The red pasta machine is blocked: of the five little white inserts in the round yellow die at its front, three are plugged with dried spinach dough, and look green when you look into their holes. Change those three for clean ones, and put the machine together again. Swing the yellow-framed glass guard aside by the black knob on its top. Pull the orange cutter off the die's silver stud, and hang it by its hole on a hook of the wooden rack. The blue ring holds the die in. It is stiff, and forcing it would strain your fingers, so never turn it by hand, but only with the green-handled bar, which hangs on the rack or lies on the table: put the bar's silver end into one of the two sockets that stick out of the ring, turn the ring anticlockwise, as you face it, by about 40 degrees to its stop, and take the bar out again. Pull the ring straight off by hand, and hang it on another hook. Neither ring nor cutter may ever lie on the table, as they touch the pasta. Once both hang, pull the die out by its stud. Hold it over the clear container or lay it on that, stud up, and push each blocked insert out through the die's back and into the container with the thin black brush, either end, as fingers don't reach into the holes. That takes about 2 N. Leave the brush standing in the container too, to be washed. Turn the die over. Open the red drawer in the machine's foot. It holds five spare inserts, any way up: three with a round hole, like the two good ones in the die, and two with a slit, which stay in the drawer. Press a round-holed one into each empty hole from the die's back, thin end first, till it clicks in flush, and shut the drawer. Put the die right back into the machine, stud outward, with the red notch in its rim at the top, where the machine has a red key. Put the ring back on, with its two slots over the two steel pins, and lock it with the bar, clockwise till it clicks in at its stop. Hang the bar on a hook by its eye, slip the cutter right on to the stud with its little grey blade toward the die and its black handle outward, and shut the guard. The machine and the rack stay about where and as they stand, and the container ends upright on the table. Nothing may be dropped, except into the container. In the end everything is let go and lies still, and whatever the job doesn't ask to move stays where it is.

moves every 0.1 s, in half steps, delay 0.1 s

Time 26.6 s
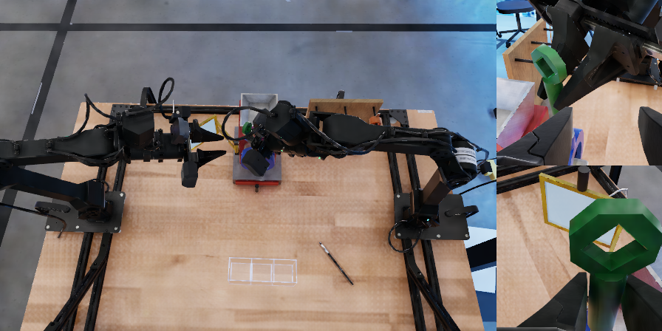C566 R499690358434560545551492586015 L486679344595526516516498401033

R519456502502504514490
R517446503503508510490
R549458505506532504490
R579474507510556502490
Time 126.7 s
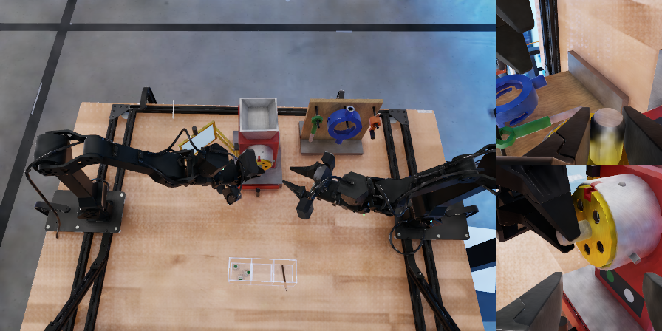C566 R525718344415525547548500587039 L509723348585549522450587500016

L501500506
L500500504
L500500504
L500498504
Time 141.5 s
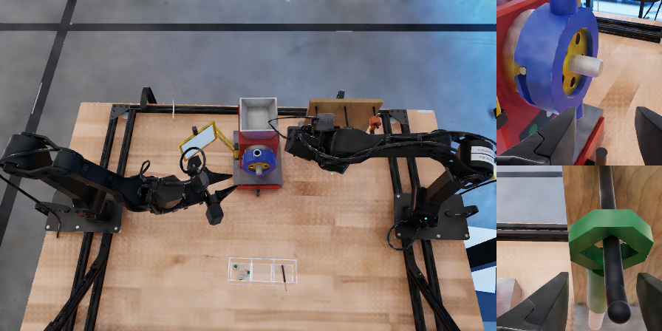C566 R547720382501558582600500499033 L491719339589525539540499409030

R500506509
R499504503
hold
hold
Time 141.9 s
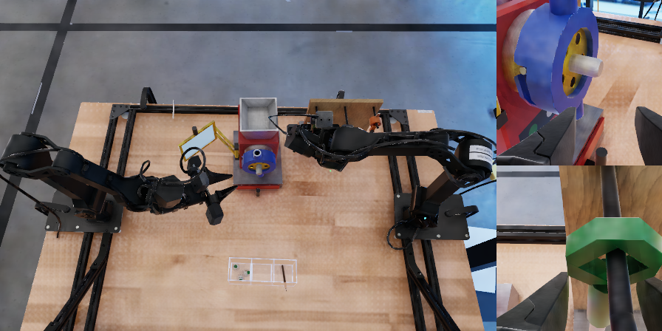C566 R547721384501558582600500499033 L491719339589525539540499409030

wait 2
R500500500499498498467 L500500500500500500510
R500500500500498500467 L499500503500500500510
R500500500500500500480 L498502501500500500506
R500498500500500500486
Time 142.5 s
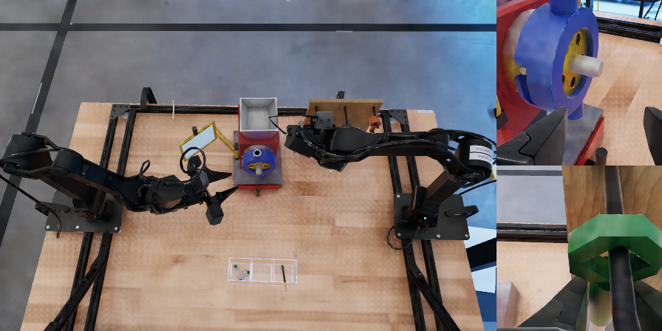C566 R547721384500558581600500500015 L491719339589525539540499409039

R500498500500500500486
R500500500500500500486
R501494488 L482476495503498496500
R500486478 L465454488505498491500
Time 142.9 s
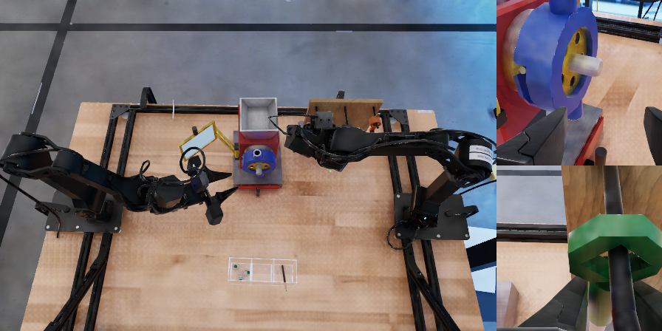C566 R547721384500558581600500500015 L490718339589525539540499408039

R499486461 L446426479507496488500
R501492451 L435408476508496485500
R497492444499498498490 L431402476509496482500
R496490440 L433406477509498482500
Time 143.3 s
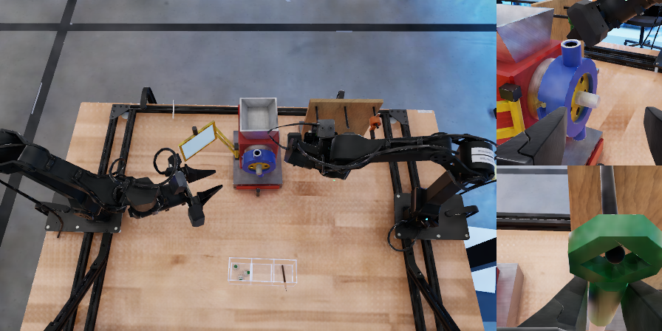C566 R547719376500558581600499500015 L480702334590514542542500409039

R481464434492490488490 L443420483508500485500
R466442430489480481490 L452434488505500487500
R450420437490472480490 L467456491502500490500
R445414446492468484490 L477470493502500495500
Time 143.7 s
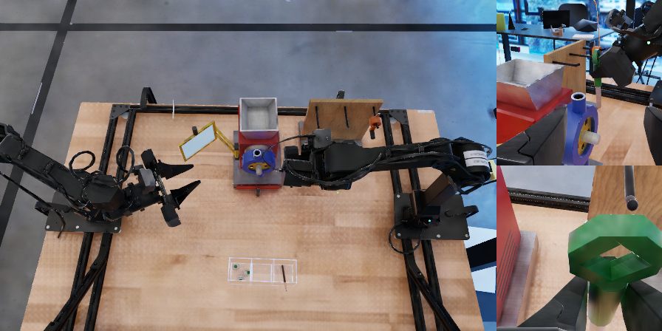C566 R542710363498562578599491510015 L469687331591502542542500409039

R434406463495462494490 L488486499
R429406476497458499490 L497494499
R421408492501452506490
R415412499501450511490
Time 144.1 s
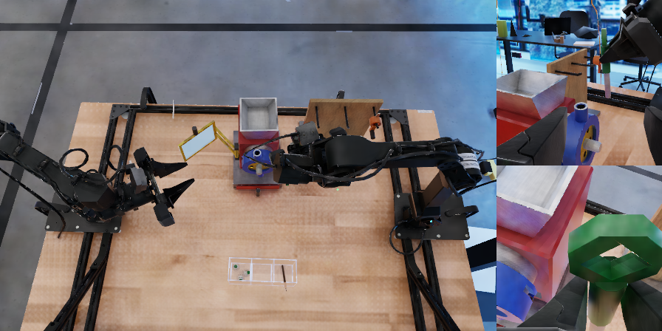C566 R528692356480565573592488536015 L467684330591501542542500409039

R410428503502448513490
R410440506504446513490
R423472501503452510490
R436494495498456505490
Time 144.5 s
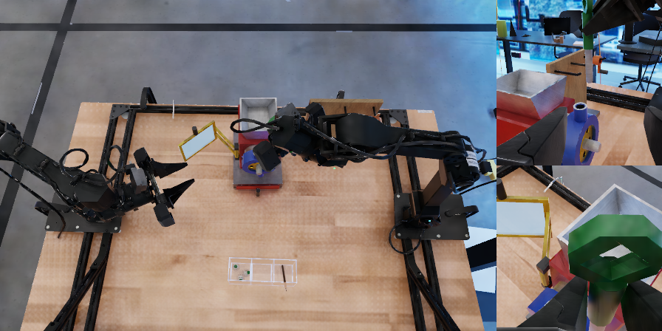C566 R511680356450562561574494567015 L467684330591501542542500409039

R459512493495470503490
R472516493496480500490
R487510495497492499490
R497502499
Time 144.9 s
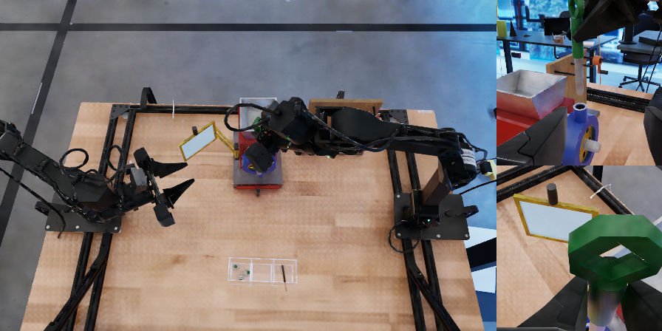C566 R503681355439563548560498580015 L467684330591501542542500409039

hold
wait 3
R498504501
R496506500499498498490
R496510500
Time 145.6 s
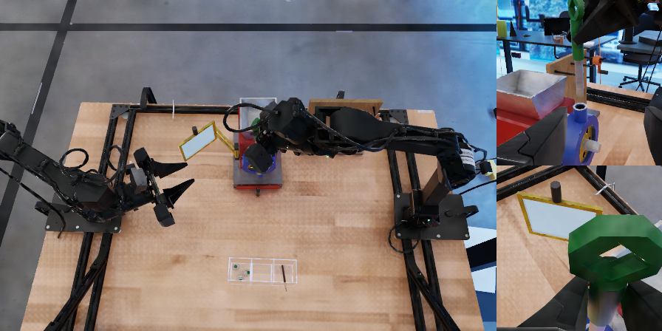C566 R502682355439563548560498580015 L467684330591501542542500409039

R496508500498500496490
R498510501
R497508499
R497510499501500497490
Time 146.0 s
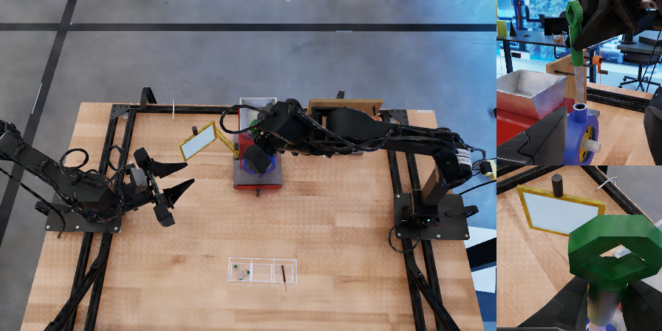C566 R502684355440565547559497581015 L467684330591501542542500409039

R497510499
R498510501
R500510500
R502510499
